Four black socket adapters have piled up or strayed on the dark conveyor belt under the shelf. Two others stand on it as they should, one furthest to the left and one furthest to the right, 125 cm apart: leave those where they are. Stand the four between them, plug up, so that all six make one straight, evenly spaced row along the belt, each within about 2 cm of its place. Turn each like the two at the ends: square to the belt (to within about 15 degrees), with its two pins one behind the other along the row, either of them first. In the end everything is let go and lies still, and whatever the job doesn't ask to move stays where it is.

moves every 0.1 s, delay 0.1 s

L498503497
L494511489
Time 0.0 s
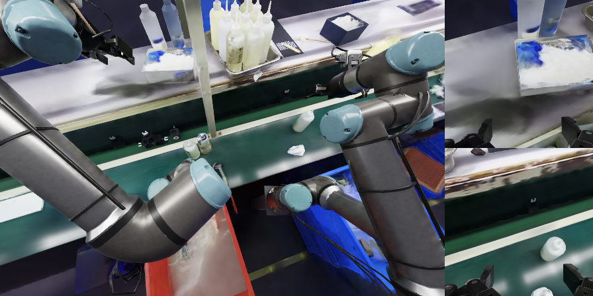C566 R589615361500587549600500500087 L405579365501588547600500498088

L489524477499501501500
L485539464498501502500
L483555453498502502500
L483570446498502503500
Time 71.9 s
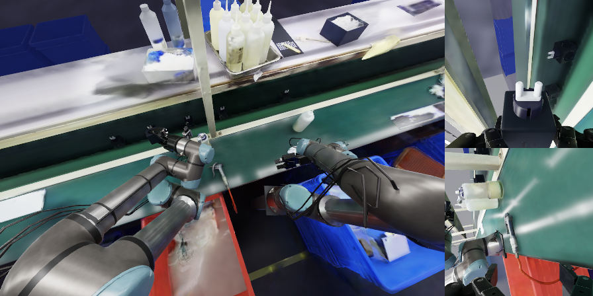C566 R564693310409539485541591490080 L406650334411522540510595471059

L501499496
L500500498
hold
hold
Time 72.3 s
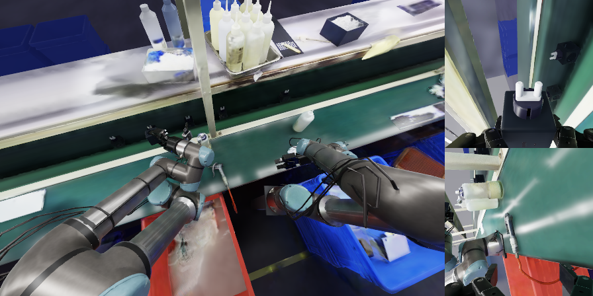C566 R564693310409539485541591490080 L406650333411521541511596473059

L506500505500502499490
L525499519502506497490
L554498537504513494490
L589498553507520490490
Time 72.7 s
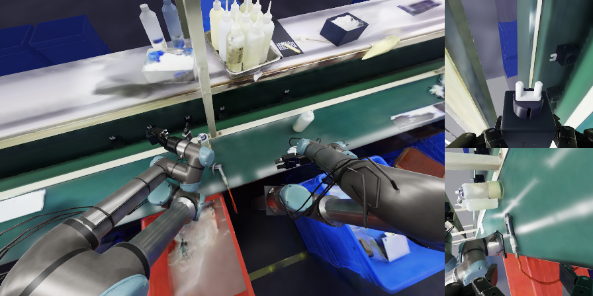C566 R564693310409539485541591490080 L409650335413522544511596474059

L625499560508526486490
L607500547507522488490
L628504539506523486490
L641508525505524485490
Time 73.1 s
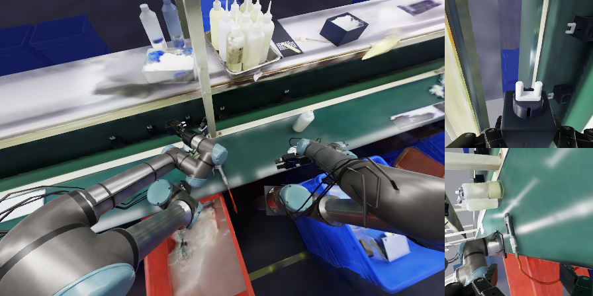C566 R564693310409539485541591490080 L434650348425527561516596477059

L615507516504519488490
L623510505503519488490
L614511495502517489490
L597511491502514491490
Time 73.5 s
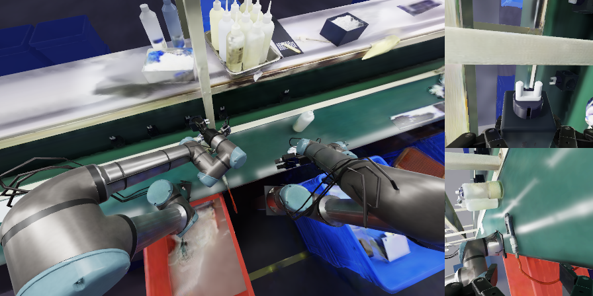C566 R564693310409539485541591490080 L464651353440532573523595478059

L569508491501510493490
L543506493501506496490
L523503496500503498490
L512502499
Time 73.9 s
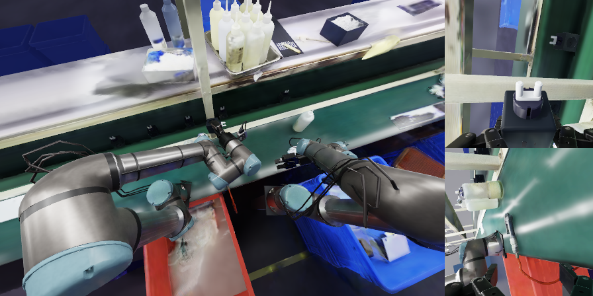C566 R564693310409539485541591490080 L480653351448534578526594477059

L506501500
L503501501
L502501501
hold
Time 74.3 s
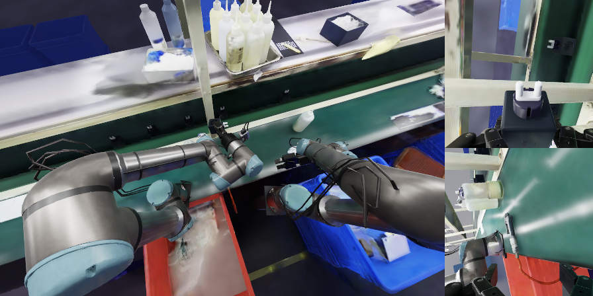C566 R564693310409539485541591490080 L481653350448534579526594477059

hold
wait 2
L503500503501499498490
L514501513502498493490
L531504528504495486490
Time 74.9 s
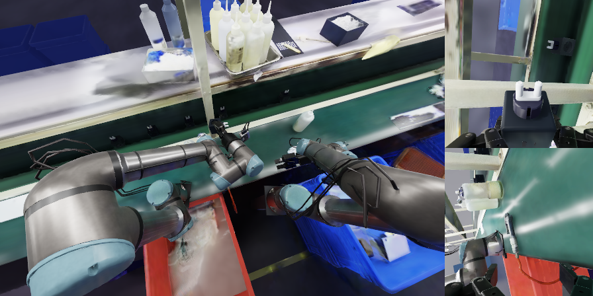C566 R564693310409539485541591490080 L482654351448534578527593477059

L551510546506492477490
L572517566509489469490
L589528585511486461490
L573525571509488468490
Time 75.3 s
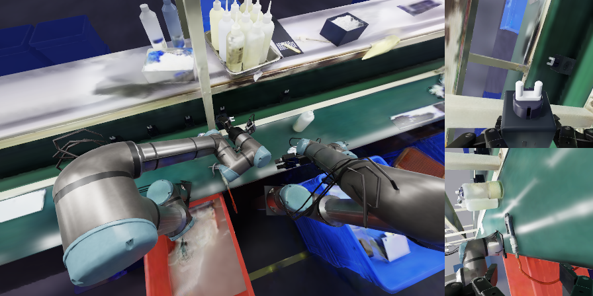C566 R564693310409539485541591490080 L495656363450540577546587484059

L581535584510486464490
L587547595512485460490
L570540578510487467490
L576553591511486462490
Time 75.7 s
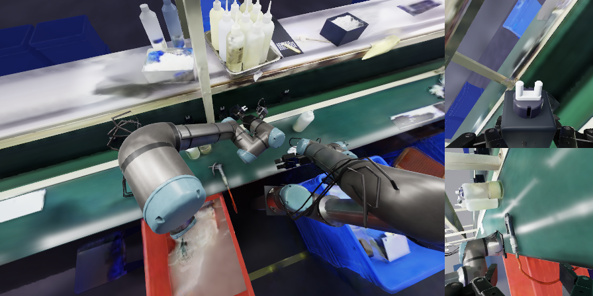C566 R564693310409539485541591490080 L514665384455548576572570499059

L578564600512484459490
L561554581509488467490
L563564589510486464490
L560571590511486464490
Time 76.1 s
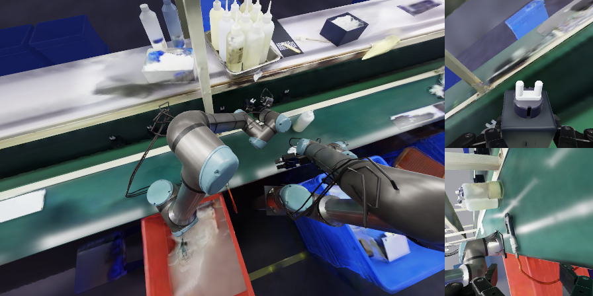C566 R564693310409539485541591490080 L531678405462553575588545513059

L546558571509489471490
L543563572509489470490
L537562567508490472490
L532559561507490474490
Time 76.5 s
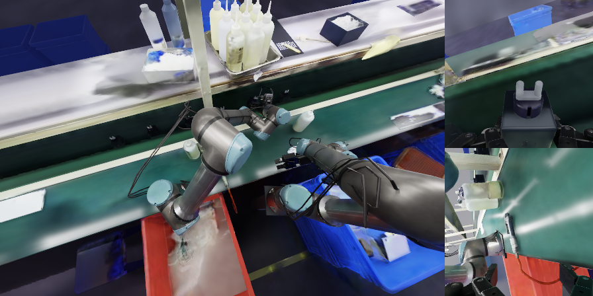C566 R564693310409539485541591490080 L543693424469556576595519525059

L525548549506492479490
L516533533504495486490
L509520519503497491490
L504511510501498495490
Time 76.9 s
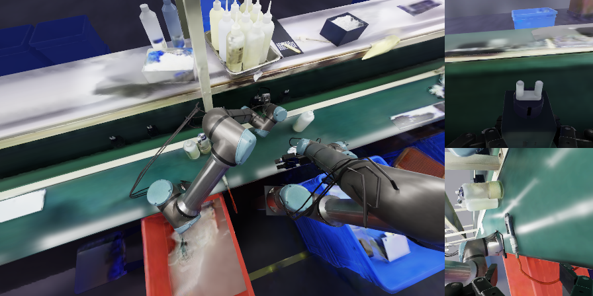C566 R564693310409539485541591490080 L548704435473557577595502531059

L502505505
L501503502
hold
hold
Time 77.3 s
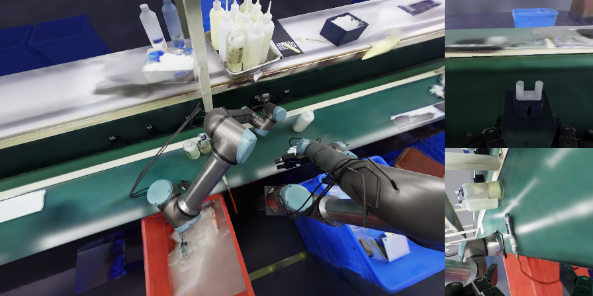C566 R564693310409539485541591490080 L549705436474558577595500532059

hold
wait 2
L500505499
L500511499
L500516498
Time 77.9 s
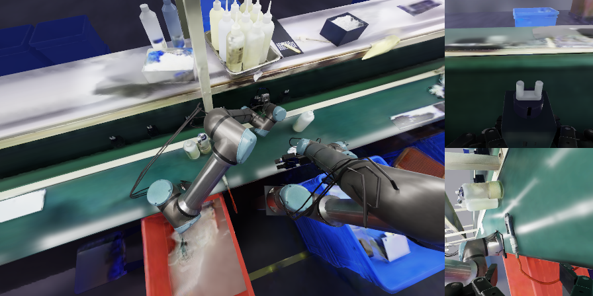C566 R564693310409539485541591490080 L549706436474558577595500532059

L500516499
L500514499
L500511499501500501521
L500508499501500501521
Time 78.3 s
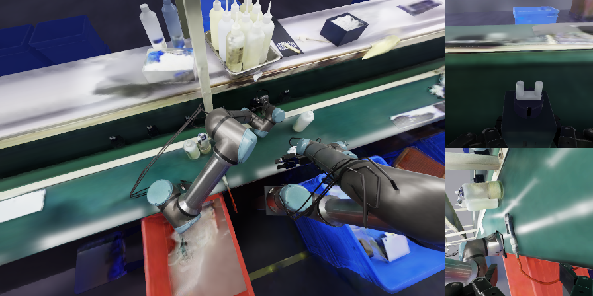C566 R564693310409539485541591490080 L549710436474558577595500532059

L500504499501500501522
L501502499500501500522
L502497495500501500517
L504493490
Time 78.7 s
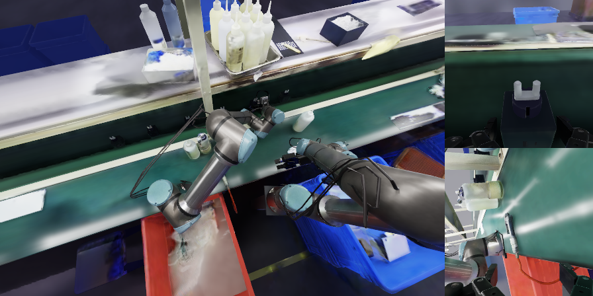C566 R564693310409539485541591490080 L548711436473557578595500532080

L505490485
L506485483
L506483481
L506483481
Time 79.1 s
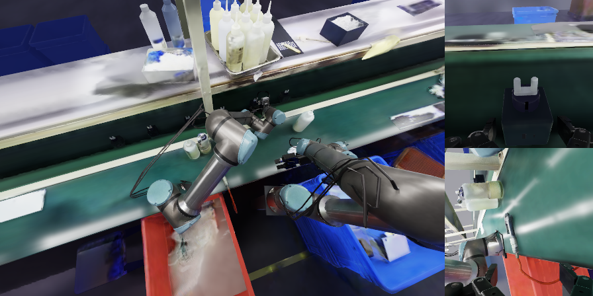C566 R564693310409539485541591490080 L550709432474558577595500532080

L507483480
L505486485
L505486484
L505485484
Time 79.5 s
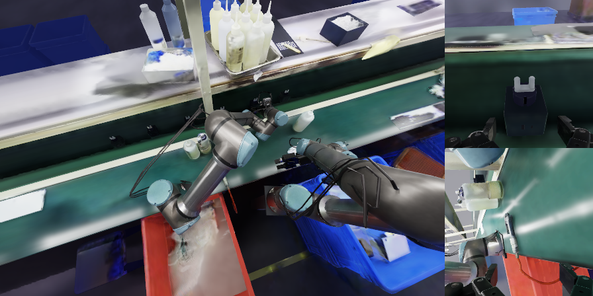C566 R564693310409539485541591490080 L551706428474558577595500532080

L506484483
L506483481
L506483481
L506483480
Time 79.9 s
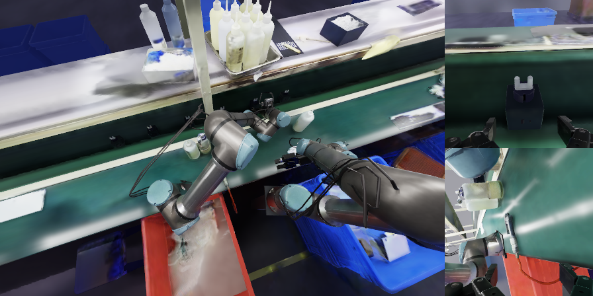C566 R564693310409539485541591490080 L552703424474558577595500532080

L506482480
L505486484
L505486485500500500508
L505486485500500500508
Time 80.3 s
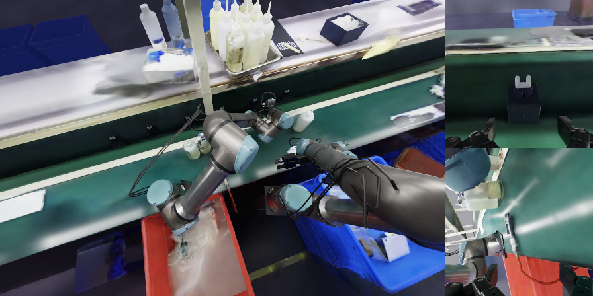C566 R564693310409539485541591490080 L554700420474558577595500532080

L503489489500500500508
L502491492500500500508
L501493495
L501495497
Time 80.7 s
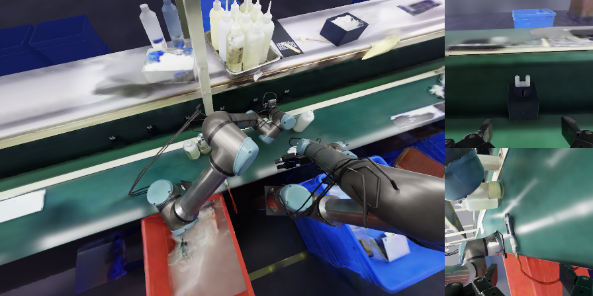C566 R564693310409539485541591490080 L555698418474558577595501532087

L501496498
L500496499
L500497499
L500498500
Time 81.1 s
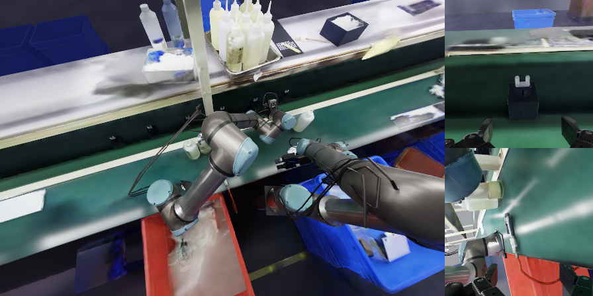C566 R564693310409539485541591490080 L555698417474558577595501532087

hold
hold
hold
hold
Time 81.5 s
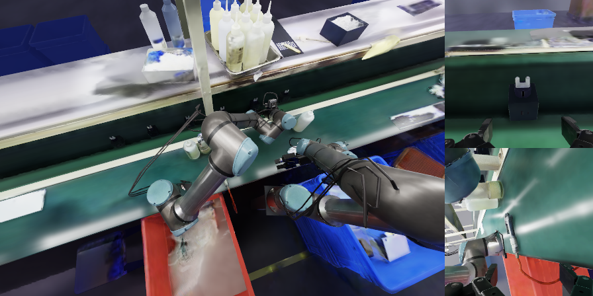C566 R564693310409539485541591490080 L555697417474558577595500532087

hold
hold
hold
hold
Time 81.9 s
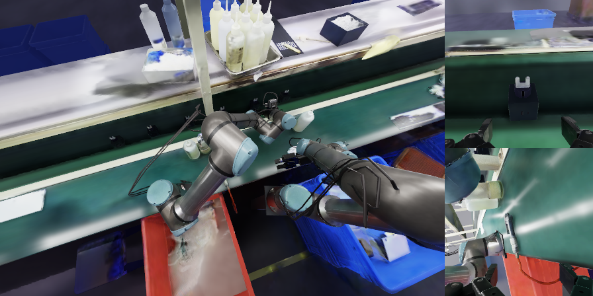C566 R564693310409539485541591490080 L555697417474558577595500532087

hold
hold
hold
hold
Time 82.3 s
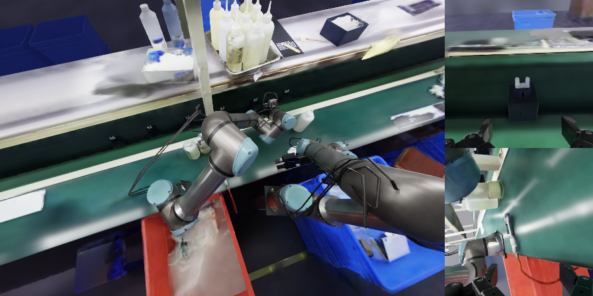C566 R564693310409539485541591490080 L555697417474558578595500532087

hold
hold
hold
hold
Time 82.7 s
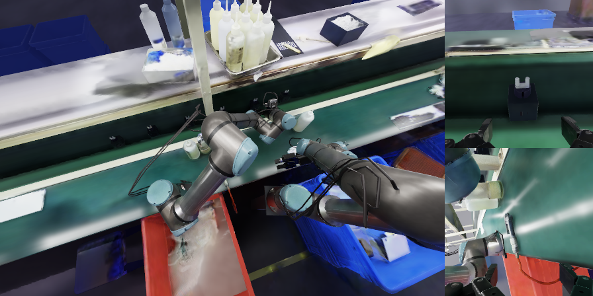C566 R564693310409539485541591490080 L555697417474558578595500532087

done
